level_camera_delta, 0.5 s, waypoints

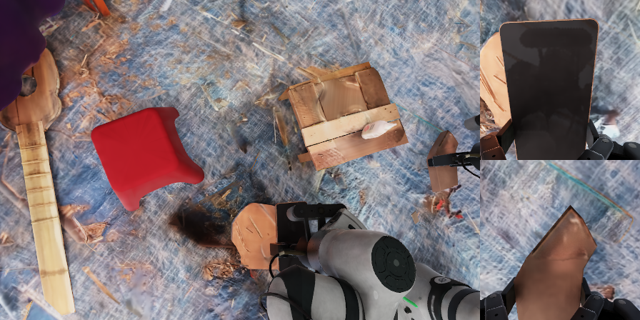R 672 694 60, 0 100 -3, 100 0 5, 72. L 229 693 -157, -7 99 -14, 100 8 1, 81. Camera 772, 14 99 8, 99 -14 0

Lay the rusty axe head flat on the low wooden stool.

R431347514501496502460 L497369543507493463460
